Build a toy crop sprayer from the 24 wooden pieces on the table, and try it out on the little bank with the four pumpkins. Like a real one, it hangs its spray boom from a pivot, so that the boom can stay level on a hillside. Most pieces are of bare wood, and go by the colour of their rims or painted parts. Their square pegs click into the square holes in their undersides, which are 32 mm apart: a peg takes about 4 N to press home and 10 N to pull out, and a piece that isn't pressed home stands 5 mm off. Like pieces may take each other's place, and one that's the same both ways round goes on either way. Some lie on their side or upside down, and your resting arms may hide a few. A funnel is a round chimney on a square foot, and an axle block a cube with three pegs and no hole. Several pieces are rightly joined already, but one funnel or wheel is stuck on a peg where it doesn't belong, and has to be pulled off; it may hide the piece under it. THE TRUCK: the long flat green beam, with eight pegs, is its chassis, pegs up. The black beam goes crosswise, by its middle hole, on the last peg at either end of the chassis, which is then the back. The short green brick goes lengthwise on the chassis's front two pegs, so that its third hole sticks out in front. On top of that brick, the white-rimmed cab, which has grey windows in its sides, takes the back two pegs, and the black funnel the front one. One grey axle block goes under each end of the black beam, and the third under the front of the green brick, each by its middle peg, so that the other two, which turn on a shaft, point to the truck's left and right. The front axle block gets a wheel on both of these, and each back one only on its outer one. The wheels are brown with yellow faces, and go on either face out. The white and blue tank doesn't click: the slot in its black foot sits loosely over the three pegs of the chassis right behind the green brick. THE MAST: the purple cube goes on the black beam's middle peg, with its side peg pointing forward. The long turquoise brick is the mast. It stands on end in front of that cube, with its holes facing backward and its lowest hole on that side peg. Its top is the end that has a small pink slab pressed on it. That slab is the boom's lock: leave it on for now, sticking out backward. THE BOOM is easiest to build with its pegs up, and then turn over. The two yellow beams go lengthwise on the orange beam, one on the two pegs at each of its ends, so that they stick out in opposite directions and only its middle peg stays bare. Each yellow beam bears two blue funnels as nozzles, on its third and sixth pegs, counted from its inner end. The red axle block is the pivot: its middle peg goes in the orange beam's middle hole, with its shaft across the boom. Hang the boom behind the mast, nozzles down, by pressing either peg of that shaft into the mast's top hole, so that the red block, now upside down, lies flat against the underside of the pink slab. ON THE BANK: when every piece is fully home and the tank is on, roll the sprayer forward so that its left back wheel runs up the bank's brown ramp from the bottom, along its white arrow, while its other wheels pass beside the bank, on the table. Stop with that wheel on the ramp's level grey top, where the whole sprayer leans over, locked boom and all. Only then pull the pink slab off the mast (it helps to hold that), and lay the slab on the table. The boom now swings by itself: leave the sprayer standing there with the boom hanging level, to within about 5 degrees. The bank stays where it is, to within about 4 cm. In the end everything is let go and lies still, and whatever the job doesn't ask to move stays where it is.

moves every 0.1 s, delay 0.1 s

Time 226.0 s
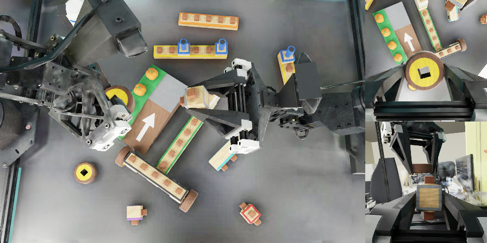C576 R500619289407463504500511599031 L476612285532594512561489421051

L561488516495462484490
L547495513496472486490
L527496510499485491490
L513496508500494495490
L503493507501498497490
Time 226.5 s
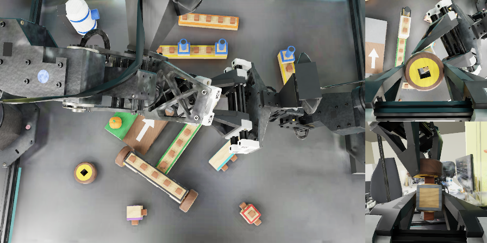C576 R500619289407463504500511599031 L499612288540589522586472458051

L501493507501499497490
L500492506
L499492506
L498492506
L498492506
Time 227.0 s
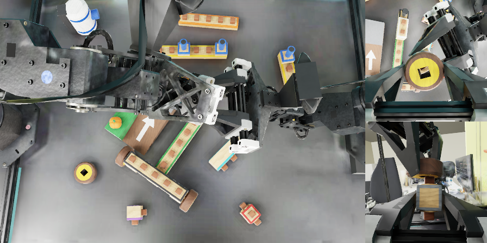C576 R500619289407463504500511599031 L500612288541588523586471459051

L498493505
L498493504
L498494502
L498494501
L498495500
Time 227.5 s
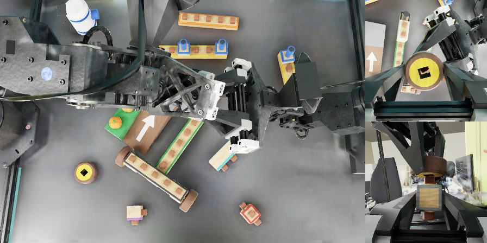C576 R500619289407463504500511599031 L500611289541588524586470459051

L499498500
hold
hold
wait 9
L501501500499500499490
L502502501499500498490
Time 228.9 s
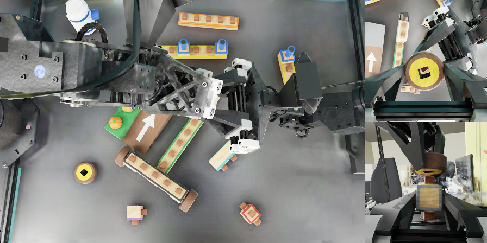C576 R500619289407463504500511599031 L499610289542587524586469459051

L502502501
L502503501
hold
hold
hold
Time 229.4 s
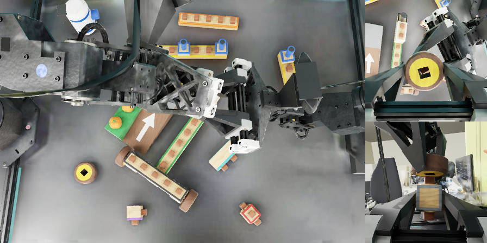C576 R500619289407463504500511599031 L500611290544587523585468459051

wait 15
L499500499
L500501500
L500502500
L501502499
L501503498500500501490
L501504499
L502504500
L503506498500501502490
L503507499
L503507499
